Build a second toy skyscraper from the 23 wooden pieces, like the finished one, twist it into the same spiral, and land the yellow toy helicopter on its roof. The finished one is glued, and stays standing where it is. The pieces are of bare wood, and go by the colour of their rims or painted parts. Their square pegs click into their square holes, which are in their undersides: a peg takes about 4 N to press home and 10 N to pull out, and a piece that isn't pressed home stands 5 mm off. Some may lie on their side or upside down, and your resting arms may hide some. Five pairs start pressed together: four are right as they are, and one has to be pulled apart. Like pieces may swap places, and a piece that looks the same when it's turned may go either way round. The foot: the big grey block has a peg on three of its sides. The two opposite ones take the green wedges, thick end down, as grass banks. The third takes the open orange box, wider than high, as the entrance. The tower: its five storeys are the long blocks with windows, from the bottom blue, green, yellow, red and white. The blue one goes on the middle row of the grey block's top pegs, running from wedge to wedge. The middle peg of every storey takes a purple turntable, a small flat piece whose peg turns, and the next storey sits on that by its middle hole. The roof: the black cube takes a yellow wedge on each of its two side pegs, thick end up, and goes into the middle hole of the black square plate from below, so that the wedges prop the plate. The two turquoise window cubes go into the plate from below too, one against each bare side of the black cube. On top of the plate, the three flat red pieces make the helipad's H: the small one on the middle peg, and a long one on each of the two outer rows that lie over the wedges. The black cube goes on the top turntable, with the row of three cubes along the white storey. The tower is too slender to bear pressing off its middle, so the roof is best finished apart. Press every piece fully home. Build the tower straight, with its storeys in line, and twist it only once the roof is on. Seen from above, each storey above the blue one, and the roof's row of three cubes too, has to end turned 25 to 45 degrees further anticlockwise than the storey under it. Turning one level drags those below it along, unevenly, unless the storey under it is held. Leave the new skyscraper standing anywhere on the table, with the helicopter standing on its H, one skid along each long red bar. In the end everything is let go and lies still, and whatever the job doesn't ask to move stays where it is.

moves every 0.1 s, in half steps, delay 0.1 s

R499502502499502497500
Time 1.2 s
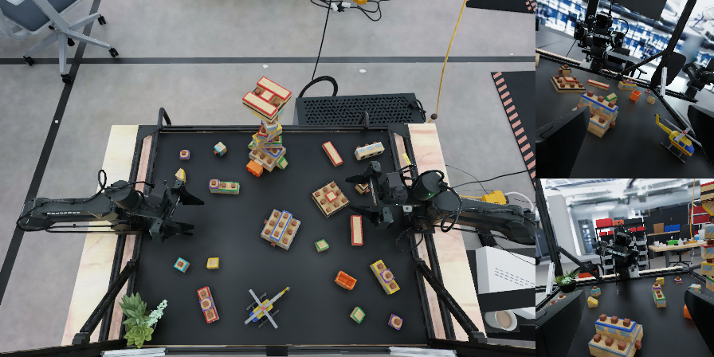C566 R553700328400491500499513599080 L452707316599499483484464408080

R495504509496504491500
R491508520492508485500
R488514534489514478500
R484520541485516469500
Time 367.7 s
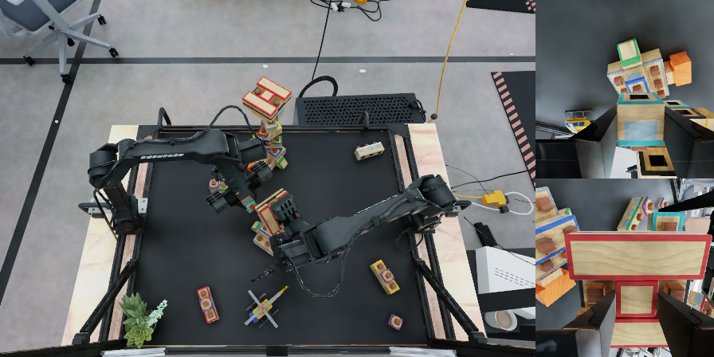C566 R507712319454561565462420547031 L487716326529589466580497560031

L520498509
L519500511
L523498512
L526498514
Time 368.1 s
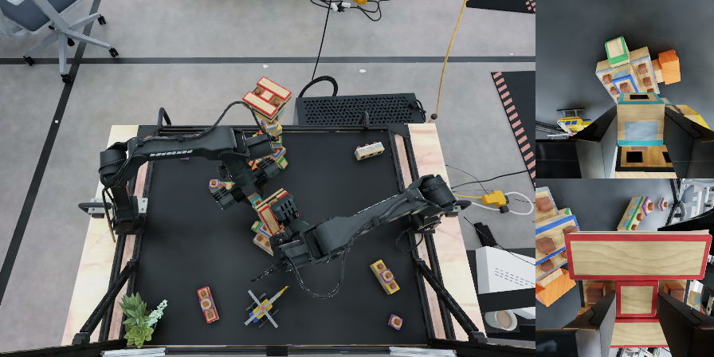C566 R507712319454561565462420547031 L492715329529589466580497560031

L525498513
L523500512
L519500511
L511498504
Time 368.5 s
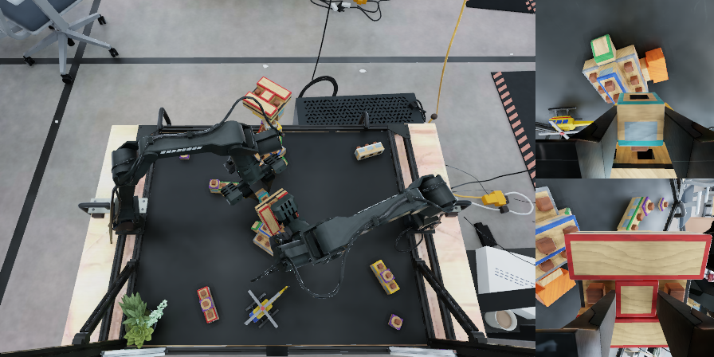C566 R507712319454561565462420547031 L497715331529589466580497560031

L504500497
L505502496
L506500494499500497490
L503502495
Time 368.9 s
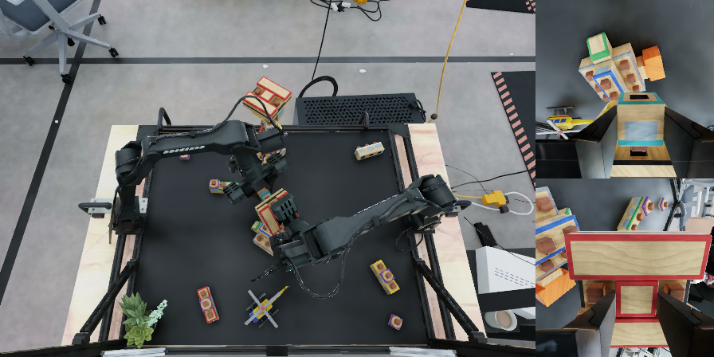C566 R507712319454561565462420547031 L498715331529589465580497560031

L500502496
L501500498
L501500498
L502496496
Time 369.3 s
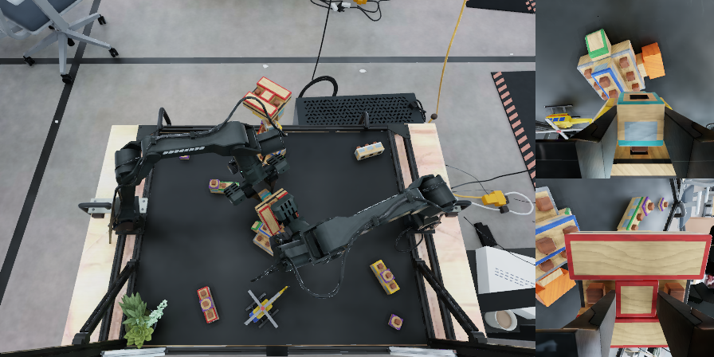C566 R507712319454561565462420547031 L498714330530589465580496560031

L503498495
L504496493
L504494493
L505492491
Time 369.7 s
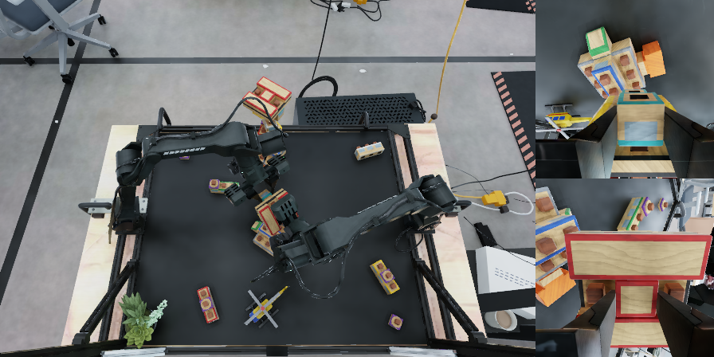C566 R507712319454560565462420547031 L499713329530589465580497560031

L505494491
L505494491
L507494492
L507494492
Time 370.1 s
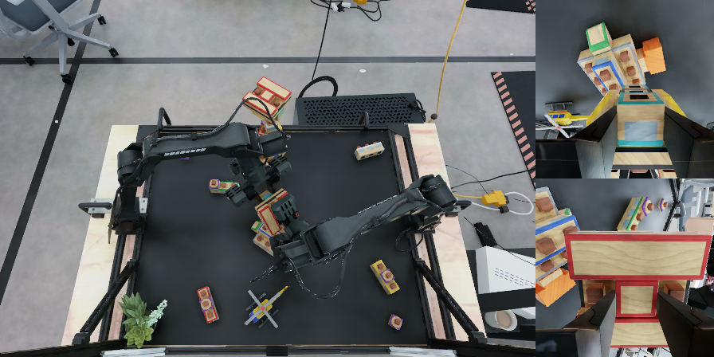C566 R507712318454560565462420547031 L499713328529589466580497560031

L505492491
L507494488
L508490489
L507492492
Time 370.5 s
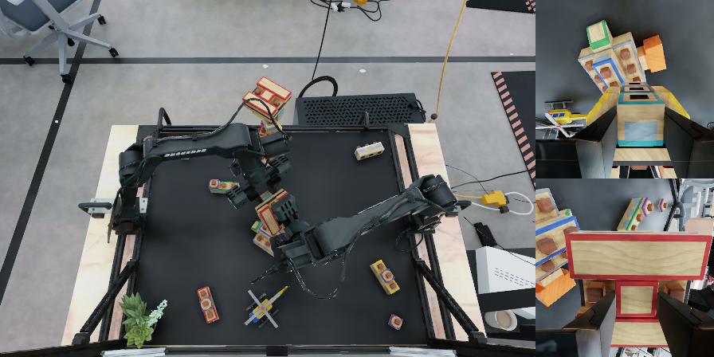C566 R507711318453560565462420547031 L499712328528590467580498560031

L504496493
L506496494
L504494493
L504496497
L500500500
R499504502 L499502502
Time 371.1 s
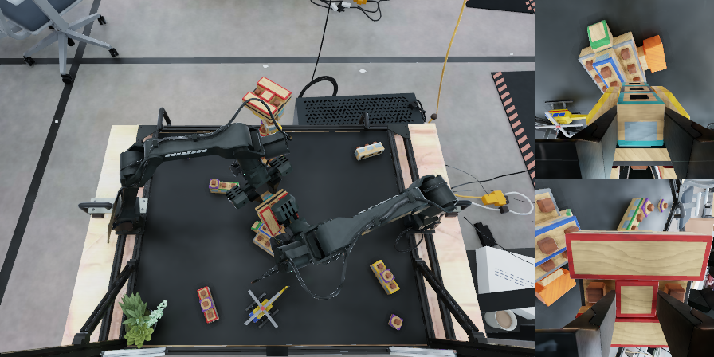C566 R507711318453561564462420547031 L499712328528590466580498560031

L500502500
L501500498
L500502500
hold
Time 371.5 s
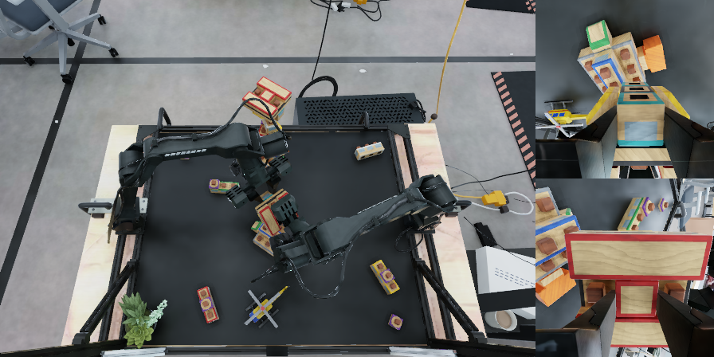C566 R507712318454561565462420547031 L499713328529589466580497560031

hold
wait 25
L500498500500500500515
L499500502500500500515
L499498502500500500513
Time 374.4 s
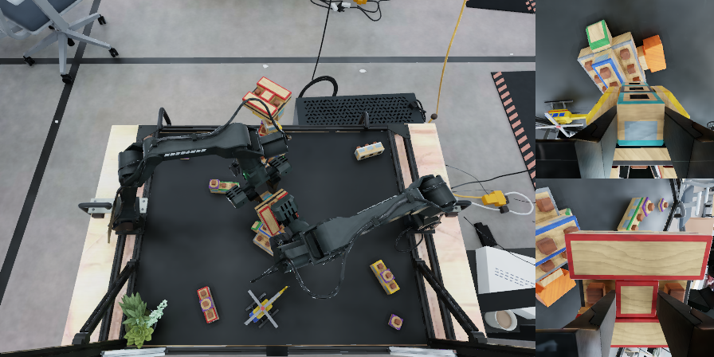C566 R507712318454561565462421547031 L500712328530589466580497560042

hold
hold
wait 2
L495492504
L492480507
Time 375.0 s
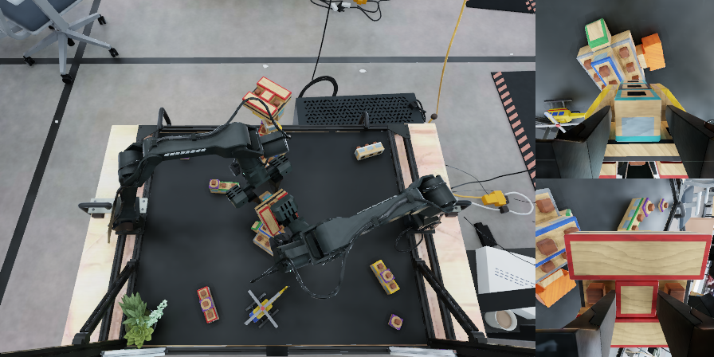C566 R507712318454561565462420547031 L499712328529589465580497560045

L495482509502498501500
L496482507
L494478506
L493472508
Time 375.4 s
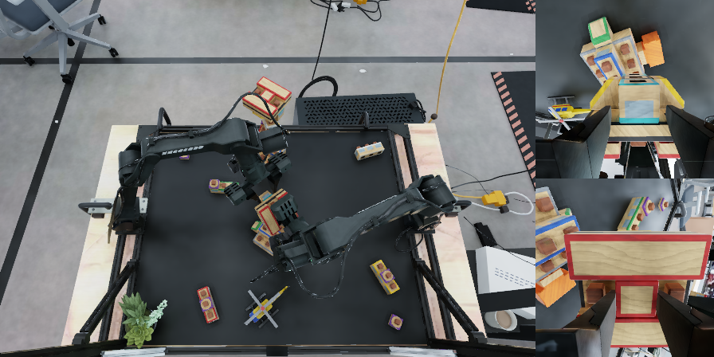C566 R507712318454561565462420547031 L499707328529589465580497560045

L495472509
L492474510
L495478509
L497490505
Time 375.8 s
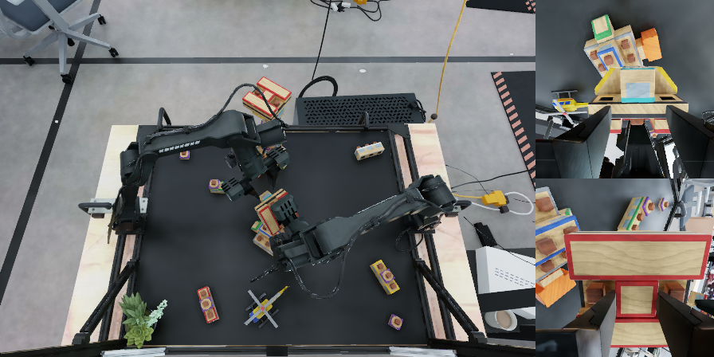C566 R507712318454561565462420547031 L498701329529589465580497560045

L500500504
L498502504
L500502504
L498504504
hold
L498502504
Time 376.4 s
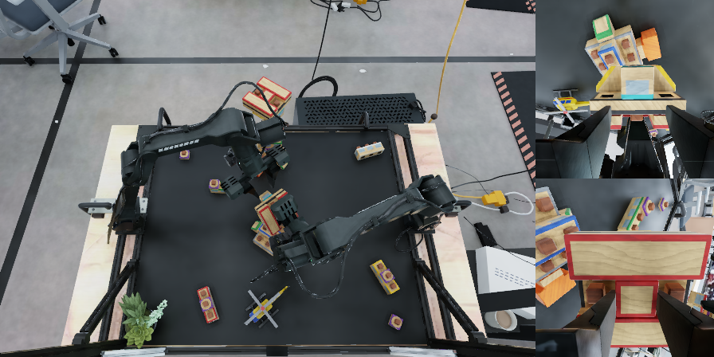C566 R507712318454561565462420547031 L497701329529589465580497560045

hold
hold
L500500504
hold
L500500504
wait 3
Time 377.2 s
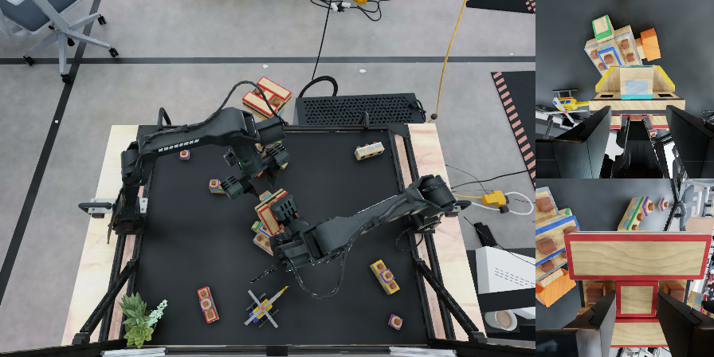C566 R507712318454561565462420547031 L498701330529589465580497560045

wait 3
R505504507497500496490
R520516522491502488490
R541532541482502479490
R568548551473502470490
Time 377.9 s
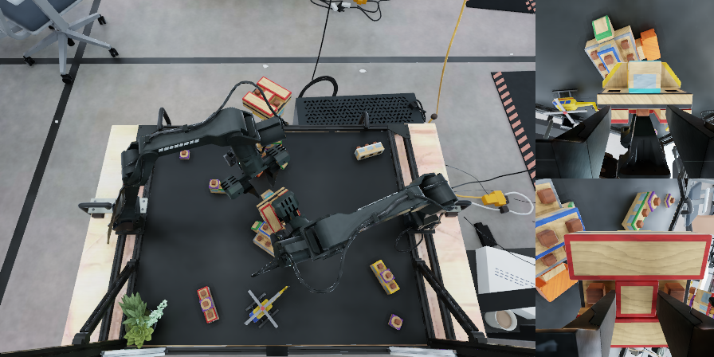C566 R511715323459568561458426553031 L498701330529589466580497560045

R590558556465504465490
R609560550457506463490
R621560537451508464490
R627556522447508467490
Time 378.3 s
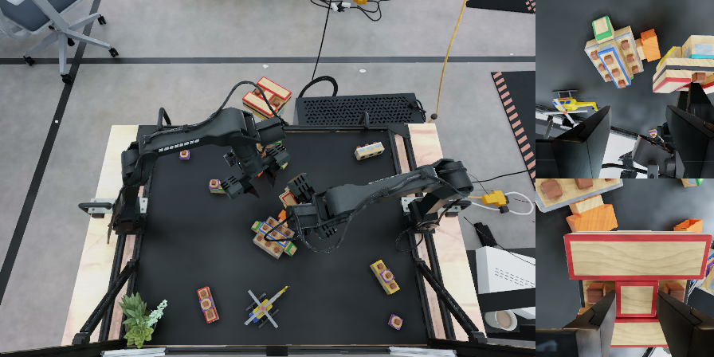C566 R531725333481590540446456572031 L498701330529589466580497560045

R622548505447510471490
R612540491451510478490
R594528483456510485490
R571518482465508490490
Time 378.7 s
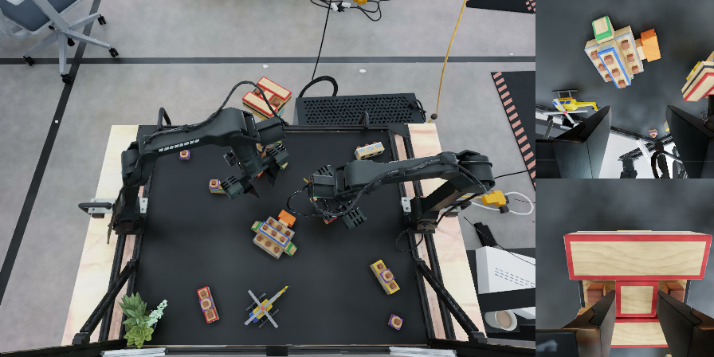C566 R553733332498600508449492585031 L498701330529589466580497560045

R542508486478506495490
R517504493493502496490
R504502497
hold
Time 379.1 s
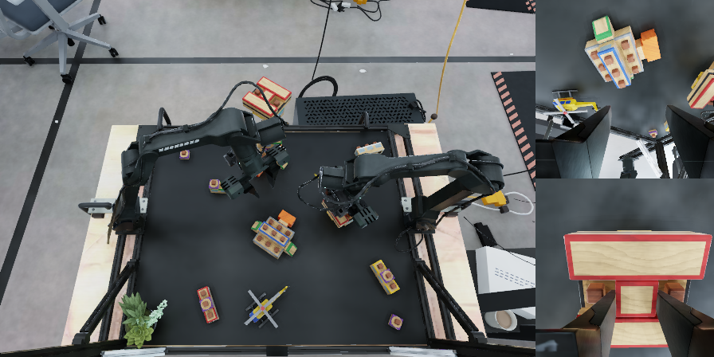C566 R558733331500600500450501587031 L498701330529589466580497560045

hold
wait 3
R500510500
R501518498
R500518500
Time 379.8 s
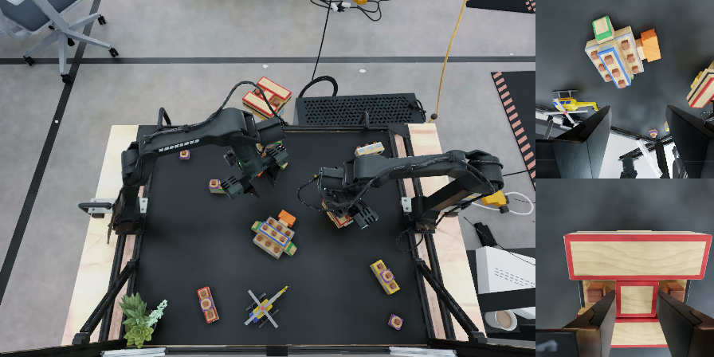C566 R559735331501600500450501587031 L498701330529589466580497560045

R499512502
R500508500
R501508498
R498508499
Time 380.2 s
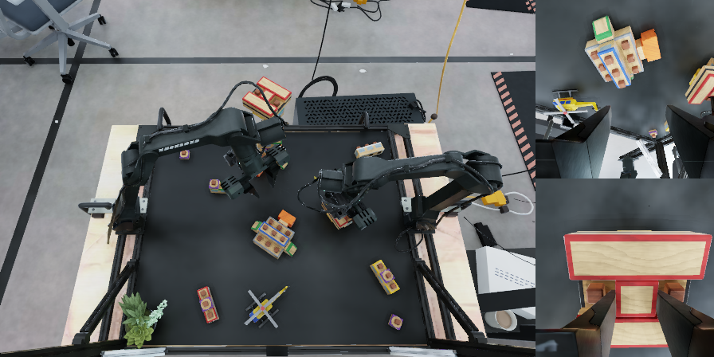C566 R559737331501600500450501587030 L498701330529589466580497560045

R499508502
R500508500
R498506499
R498504499
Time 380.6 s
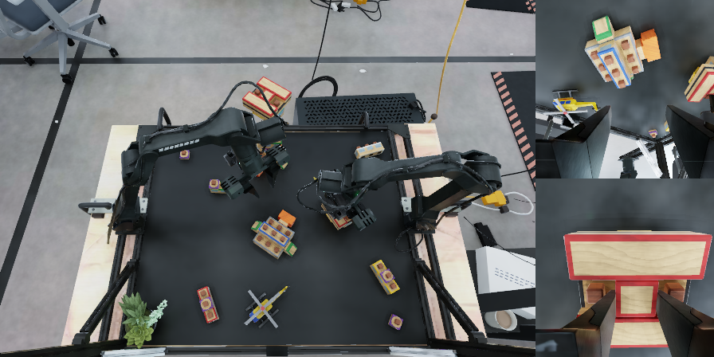C566 R559739331501600500450501587031 L498701330529589466580497560045

R499502502
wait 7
R503504499
hold
R500502500500500500514
R503502499500500500508
R500502500500500500506
